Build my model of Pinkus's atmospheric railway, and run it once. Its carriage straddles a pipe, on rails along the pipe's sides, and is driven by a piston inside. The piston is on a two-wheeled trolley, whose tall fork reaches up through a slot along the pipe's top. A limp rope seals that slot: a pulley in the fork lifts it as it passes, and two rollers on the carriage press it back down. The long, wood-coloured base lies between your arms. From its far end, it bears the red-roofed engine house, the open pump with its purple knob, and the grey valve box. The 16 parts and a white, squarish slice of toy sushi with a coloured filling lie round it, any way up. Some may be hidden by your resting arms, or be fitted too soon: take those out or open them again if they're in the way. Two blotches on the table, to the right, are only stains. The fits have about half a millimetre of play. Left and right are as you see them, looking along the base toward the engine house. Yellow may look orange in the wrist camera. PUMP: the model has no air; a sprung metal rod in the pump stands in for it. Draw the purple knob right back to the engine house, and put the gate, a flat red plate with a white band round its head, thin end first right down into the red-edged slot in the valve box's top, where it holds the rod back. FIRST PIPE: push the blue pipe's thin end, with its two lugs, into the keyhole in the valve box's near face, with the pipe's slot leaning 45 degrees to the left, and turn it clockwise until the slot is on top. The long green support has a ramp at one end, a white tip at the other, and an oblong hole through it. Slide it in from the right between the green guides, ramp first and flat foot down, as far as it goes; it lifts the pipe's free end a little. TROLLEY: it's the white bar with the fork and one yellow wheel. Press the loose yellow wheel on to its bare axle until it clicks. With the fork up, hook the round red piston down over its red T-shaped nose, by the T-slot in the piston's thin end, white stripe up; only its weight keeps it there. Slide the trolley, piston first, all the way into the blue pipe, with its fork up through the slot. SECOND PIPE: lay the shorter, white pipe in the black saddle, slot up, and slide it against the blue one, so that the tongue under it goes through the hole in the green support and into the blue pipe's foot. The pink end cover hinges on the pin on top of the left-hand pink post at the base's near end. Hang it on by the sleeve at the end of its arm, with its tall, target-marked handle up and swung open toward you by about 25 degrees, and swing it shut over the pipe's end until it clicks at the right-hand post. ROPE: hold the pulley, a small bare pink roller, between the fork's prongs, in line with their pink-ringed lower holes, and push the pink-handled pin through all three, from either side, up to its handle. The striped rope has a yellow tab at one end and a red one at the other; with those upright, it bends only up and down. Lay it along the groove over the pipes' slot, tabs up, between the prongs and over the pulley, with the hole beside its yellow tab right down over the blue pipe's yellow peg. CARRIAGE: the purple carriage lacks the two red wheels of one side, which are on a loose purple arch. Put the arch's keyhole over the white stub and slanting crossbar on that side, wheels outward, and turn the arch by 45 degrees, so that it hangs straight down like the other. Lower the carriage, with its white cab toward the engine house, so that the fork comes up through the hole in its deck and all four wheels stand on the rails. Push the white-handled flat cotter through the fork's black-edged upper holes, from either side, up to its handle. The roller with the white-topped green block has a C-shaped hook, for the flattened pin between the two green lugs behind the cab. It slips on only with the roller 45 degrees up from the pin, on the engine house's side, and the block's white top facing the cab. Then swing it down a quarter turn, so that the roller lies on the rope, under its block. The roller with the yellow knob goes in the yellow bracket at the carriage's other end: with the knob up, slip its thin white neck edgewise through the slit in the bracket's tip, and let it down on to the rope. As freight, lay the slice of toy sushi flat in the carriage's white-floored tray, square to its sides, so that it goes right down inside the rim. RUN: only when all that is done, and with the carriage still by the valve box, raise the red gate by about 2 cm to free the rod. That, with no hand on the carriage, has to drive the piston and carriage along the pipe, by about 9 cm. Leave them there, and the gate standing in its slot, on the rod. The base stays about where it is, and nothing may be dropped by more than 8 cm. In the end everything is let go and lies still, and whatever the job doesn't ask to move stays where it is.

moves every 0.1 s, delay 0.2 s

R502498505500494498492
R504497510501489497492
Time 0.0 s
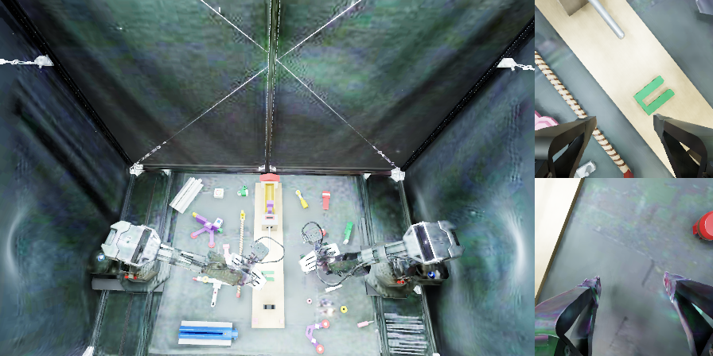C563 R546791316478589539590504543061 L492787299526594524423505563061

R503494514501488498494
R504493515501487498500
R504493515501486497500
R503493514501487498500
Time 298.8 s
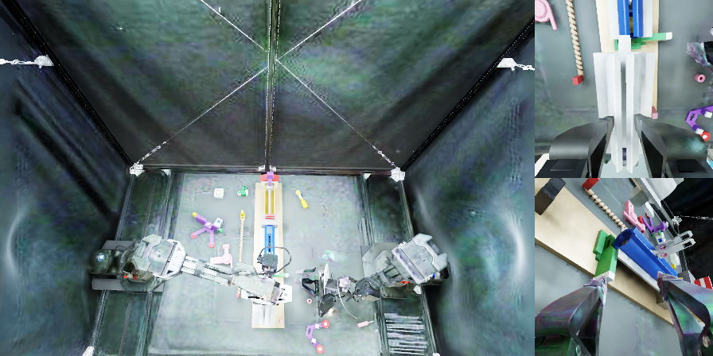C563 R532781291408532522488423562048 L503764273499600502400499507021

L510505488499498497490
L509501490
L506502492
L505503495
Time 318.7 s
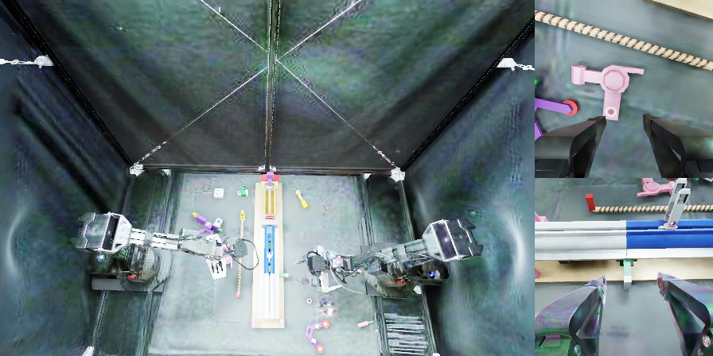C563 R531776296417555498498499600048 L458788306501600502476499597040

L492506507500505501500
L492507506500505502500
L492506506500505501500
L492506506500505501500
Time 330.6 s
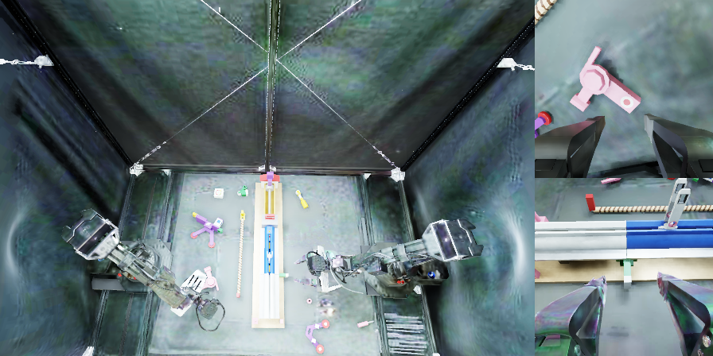C563 R531776296417555498498499600048 L439792284505597523557478579042

L495503502507522503500
L494503503507523503500
L495503503507522503500
L495503504507522503500
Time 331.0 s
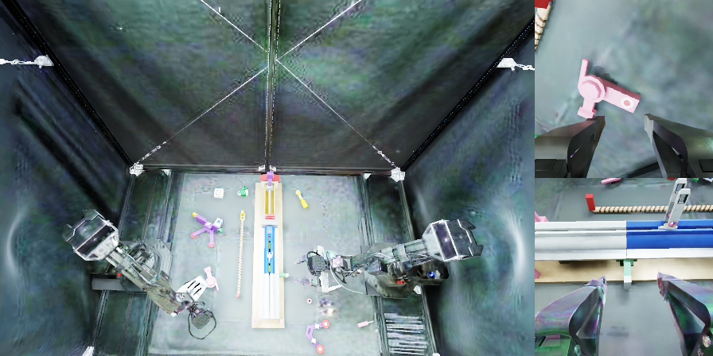C563 R531776296417555498498499600048 L439792284510596528577475559042

L495502503507522502500
L496502503507522502500
L496502502507522502500
L496502503507522502500
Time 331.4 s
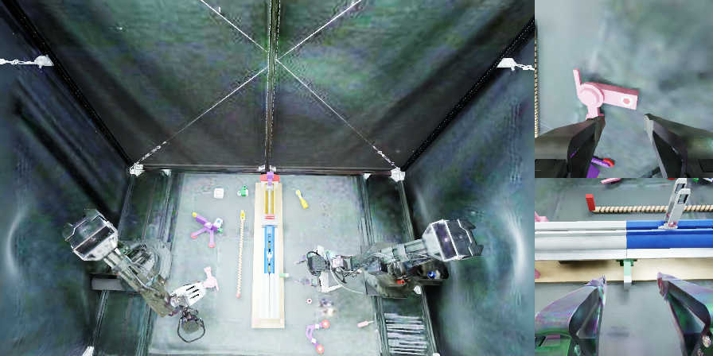C563 R531776296417555498498499600048 L438792284516594532590473534042

L495502502506522502500
L495502503506522503500
L496502503506522503500
L496503503507522502500
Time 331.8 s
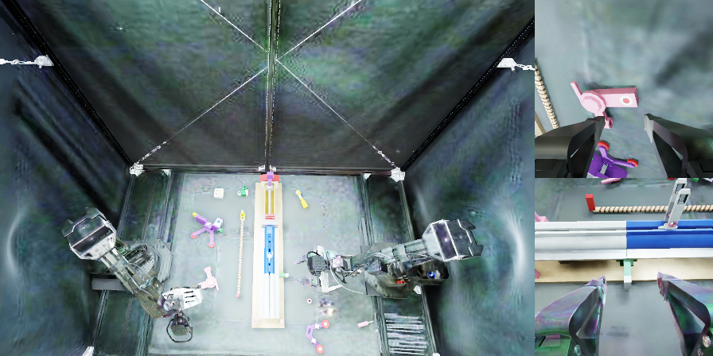C563 R531776296417555498498499600048 L438792284523592533596474506042

L495503503507522502500
L496503502507523502500
L496502503507522502500
L496502503507522502500
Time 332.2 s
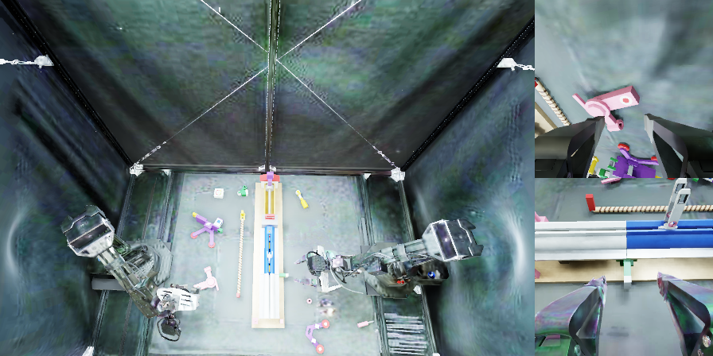C563 R531776296417555498498499600048 L437791284530590532595476478042

L496502502506522503500
L495503503506522503500
L495504503507522503500
L496504503507522502500
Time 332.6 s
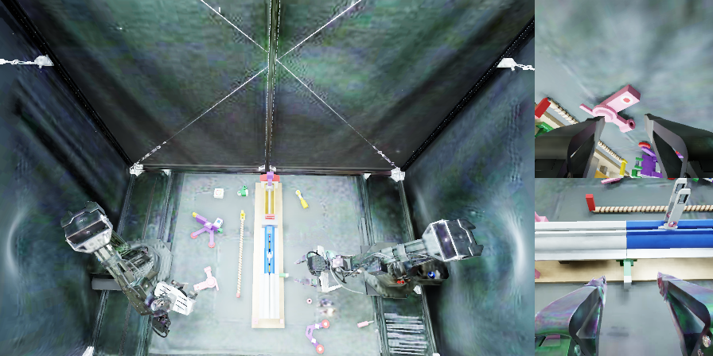C563 R531776296417555498498499600048 L437791283537588529585481452042

L496503503507522502500
L496503503507522502500
L496503503507522503500
L496504503507523503500
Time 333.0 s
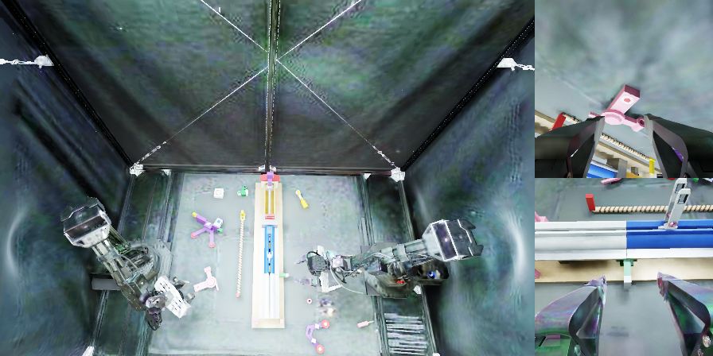C563 R531776296417555498498499600048 L437791283542587525569487429042

L495504504507522502500
L495504504507522502500
L496504503507522502500
L496505504505514502500
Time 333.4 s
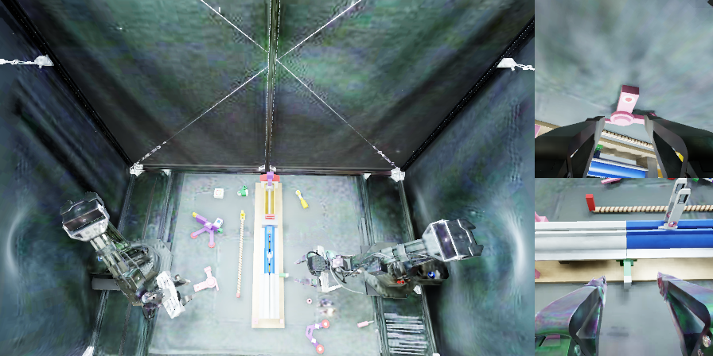C563 R531776296417555498498499600048 L436791283547586519547493412042

L496505505503506502500
L497505505
L497505504
L496506506
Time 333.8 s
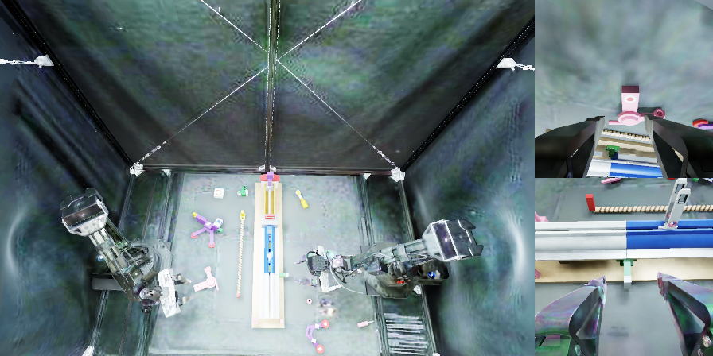C563 R531776296417555498498499600048 L436791283549586514532497405042

L496505506
L498504504
L499502503
L499502502
